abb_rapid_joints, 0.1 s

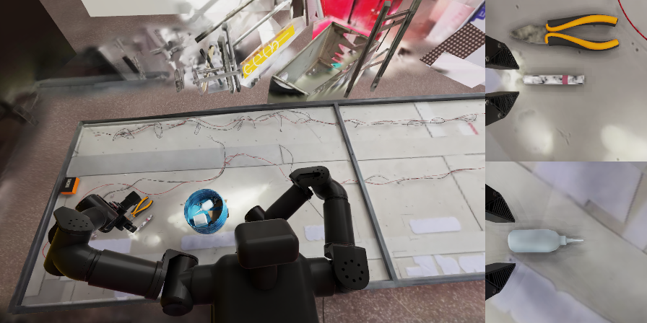R joints -90 -11 117 -134 -70 73 -4, 166 -36 18, 0 0 -100, 81 58 0, 51. L joints 23 120 -27 -100 69 20 -26, 278 576 55, 0 0 -100, -67 -75 0, 28. Camera -21 60 1229, 48 -3 -88, -5 -100 1
T_ROB_R: MoveAbsJ [-89.8,-11.0,116.9,-133.8,-70.4,73.4,-4.1], vmax, fine, tool0;
T_ROB_R: g_MoveTo 51.2;
T_ROB_L: MoveAbsJ [23.2,119.6,-26.9,-99.8,68.6,20.4,-25.7], vmax, fine, tool0;
T_ROB_L: g_MoveTo 28.0;

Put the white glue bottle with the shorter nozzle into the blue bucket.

T_ROB_R: MoveAbsJ [-86.3,-7.7,113.4,-131.8,-75.5,77.0,-8.7], vmax, fine, tool0;
T_ROB_R: g_MoveTo 49.5;
T_ROB_L: g_MoveTo 28.3;
